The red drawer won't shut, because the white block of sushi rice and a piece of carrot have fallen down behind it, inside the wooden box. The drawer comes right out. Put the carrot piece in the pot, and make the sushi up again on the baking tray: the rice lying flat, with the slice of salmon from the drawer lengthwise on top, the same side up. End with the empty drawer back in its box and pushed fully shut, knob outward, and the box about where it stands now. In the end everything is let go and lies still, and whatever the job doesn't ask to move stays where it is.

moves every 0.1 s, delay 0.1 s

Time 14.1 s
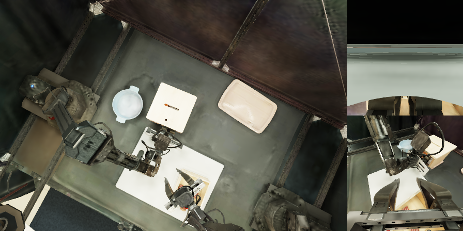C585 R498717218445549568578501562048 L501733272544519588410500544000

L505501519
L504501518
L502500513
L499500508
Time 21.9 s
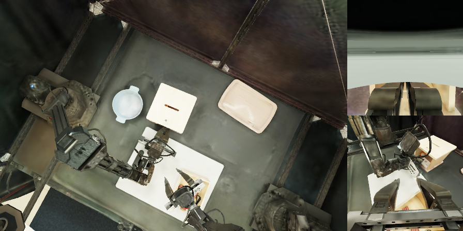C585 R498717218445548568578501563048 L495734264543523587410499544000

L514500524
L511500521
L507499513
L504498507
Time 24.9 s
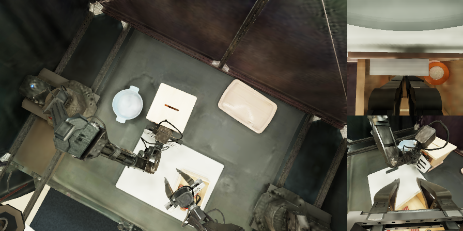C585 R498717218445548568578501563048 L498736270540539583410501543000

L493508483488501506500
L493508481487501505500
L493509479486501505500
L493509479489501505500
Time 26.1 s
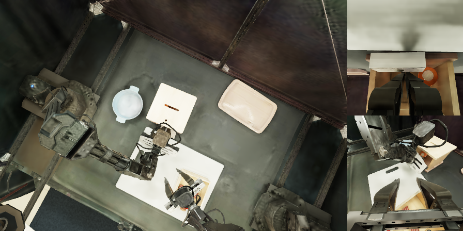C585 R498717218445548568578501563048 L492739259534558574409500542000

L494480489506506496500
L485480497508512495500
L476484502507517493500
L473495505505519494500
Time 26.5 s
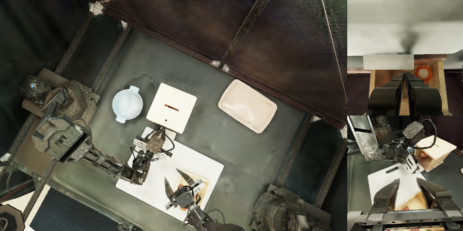C585 R498717218445548568578501563048 L485735258548549573417500555000

L473503505504519495500
L484513504502513498500
L495519501500507499500
L501514501
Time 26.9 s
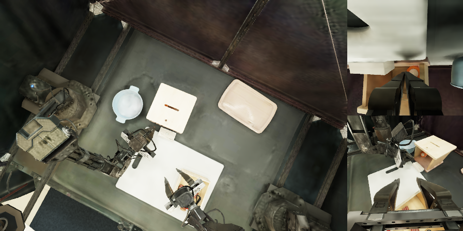C585 R498717218445548568578501563048 L479739259560545566425501566000

L500508501
L500503501
L500502501
hold
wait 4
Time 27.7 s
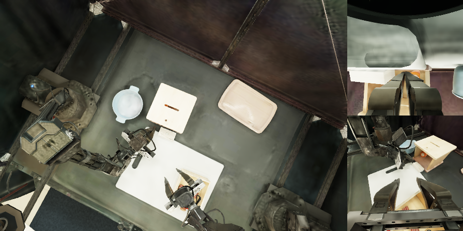C585 R498717218445548568578501563048 L479741259560545566426501567000

L510500498500504500500
L519500494500508501500
L525501492498506502500
L526501490497503503500
L529499487496501502500
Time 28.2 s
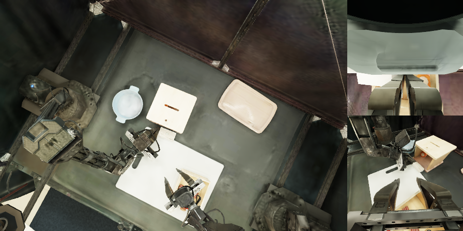C585 R498717218445548568578501563048 L487742257563548561431499572000

L529498486496500502500
R515499502496499497500 L529499486492499506500
R530498504492498494500 L529499486488499509500
R542497507489499492500 L530498486486498511500
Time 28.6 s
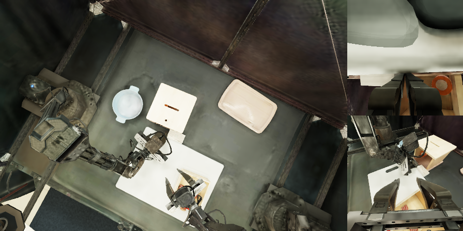C585 R504716218446554564576501564048 L495744254557559558430497571000

R547499509487500490500 L531496485484498511500
R547501507486500490500 L530495484485498508500
R547501506485500491500 L530494486487497505500
R547502506484501491500 L529495489490496503500
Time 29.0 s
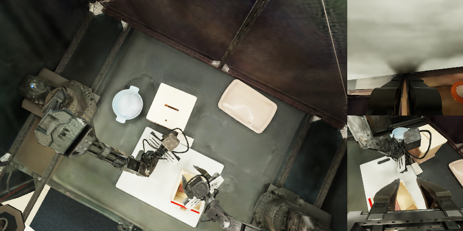C585 R520713222453569554575499567048 L503744250547573550428498570000

R546502505484501491500 L529495492493495502500
R540507508484498490500 L528496495494495501500
R536511512484494490500 L528497496495496501500
R526517517485491491500 L520496496496497500500
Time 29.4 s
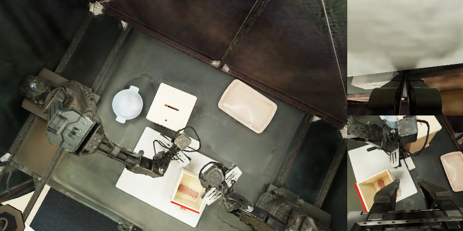C585 R534715226461584539567497574048 L511744249542577549425499566000

R516518520487490492500 L513496498497498499500
R505519522488488493500 L497490498500500497500
R500521523489486493500 L486485498503501495500
R494522524491487494500 L475480499507501493514
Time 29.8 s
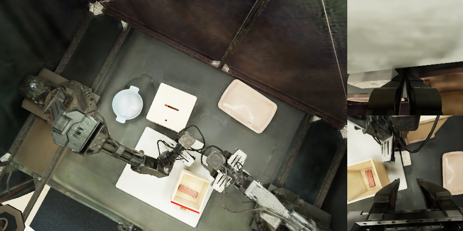C585 R538722234466592522552499586048 L508744251542575552423499564002

R490523525493489495500 L471476497509500491508
R484523521495493497500 L472479499511497490513
R480522519496496499500 L475482502513494489507
R476520517 L476487504514492489516
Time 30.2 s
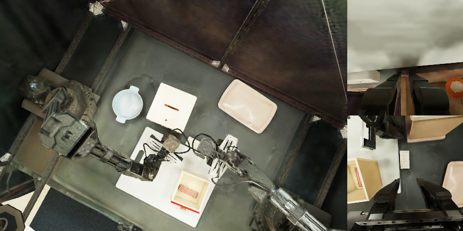C585 R534729240469594513543501590048 L498741252545564562420498560015

R475519516 L475491505515492489512
R482512511 L474494506515492490518
R489505505 L473495507516492491512
R493501502 L473496506516491491517
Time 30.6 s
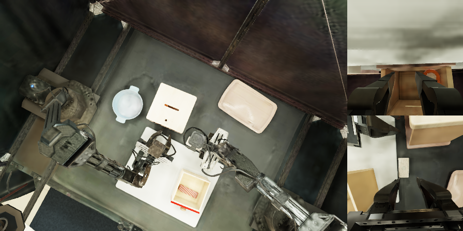C585 R529733244469594512543502590048 L488739255543543579413498549040

R494501501 L472497506516491491512
R495500501 L472497506515491491518
R495501501 L472497506515491491512
R496500501 L482496504510494494506
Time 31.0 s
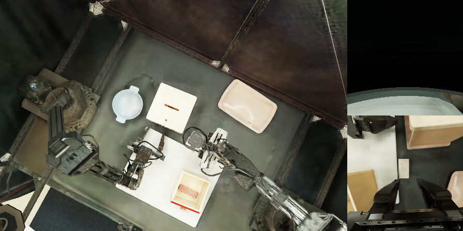C585 R528733244469594513543502590048 L479739257538525589408500539059

R497500500 L491497501504498498500
L498498499
L499498498
L499498498
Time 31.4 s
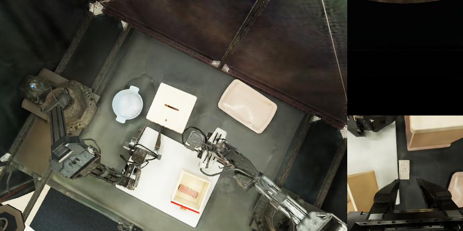C585 R527733244468594513543502590048 L477739258537521591407500538059

L499498498
L500498498
L500498498
L500498499
L500498499
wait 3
L501498499
hold
hold
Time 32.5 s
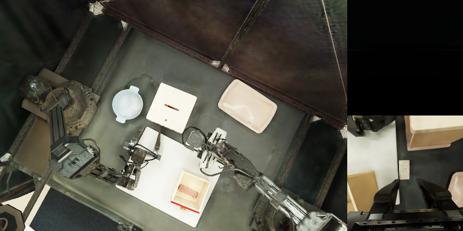C585 R527733244468594513543502590048 L477738257537521591407500538059

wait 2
R491510500500501500500 L504500508
R482519500500502500500 L507500515
R483522499 L510500521
R488521499501501499500 L512501524
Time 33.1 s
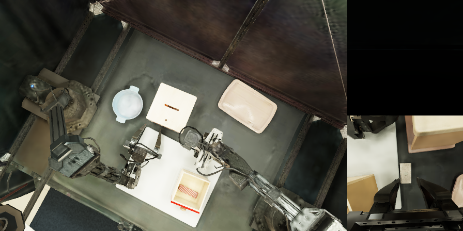C585 R523738243468594513545503589048 L479738260538521590408500539059

R496518501 L513501524
R499515501 L513501523
R500509502 L512500524
R501504501 L512501524500501500500
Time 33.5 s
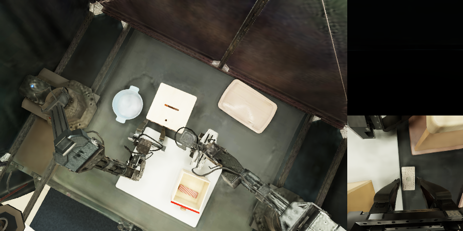C585 R521744244469594514546502589048 L483738269538521590408500538059

R502502500 L511501524500500500500
R502501500 L510501524
R502501499 L510501524500498500500
R502501500 L509501525
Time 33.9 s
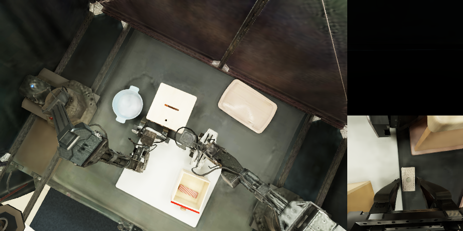C585 R521744244469594514546502589048 L487738276537520591407500538059

L507501522500496500500
R502501500 L504501519500494500500
R502501500 L499501513500490499500
R502501499 L495501509500486499500
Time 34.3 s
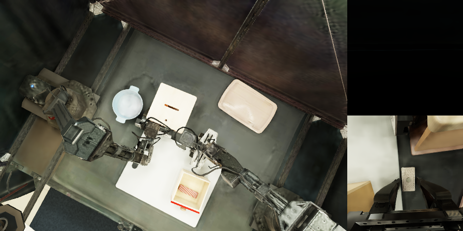C585 R521744244469594514546502589048 L487738282531520593405500532059

R501501499 L494502506500484501500
R502501499 L492504506500483501500
L495506504500489501500
L498506503500495502500
